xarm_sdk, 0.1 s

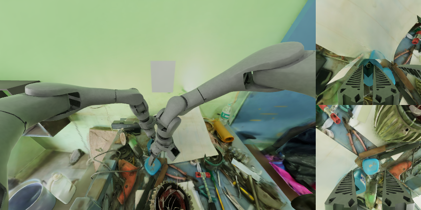R 392 35 132, 14 14 -98, -71 70 0, 111. L 524 57 116, 13 -22 -97, -86 -50 0, 35. Base. Camera 54 25 702, 86 1 -51, 1 -100 -1
right.set_servo_cartesian([392.3, 35.4, 131.9, -179.9, 11.6, -134.7])
right.set_gripper_position(786)
left.set_servo_cartesian([524.1, 56.7, 115.9, -180.0, -14.5, -59.9])
left.set_gripper_position(251)
base.move(0.0, 0.0, 0.0)

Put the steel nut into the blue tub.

right.set_servo_cartesian([392.6, 35.6, 132.1, -179.9, 11.6, -134.7])
right.set_gripper_position(792)
left.set_servo_cartesian([521.8, 55.8, 120.2, -180.2, -14.3, -60.0])
left.set_gripper_position(260)
base.move(-0.2, 0.2, 0.0)
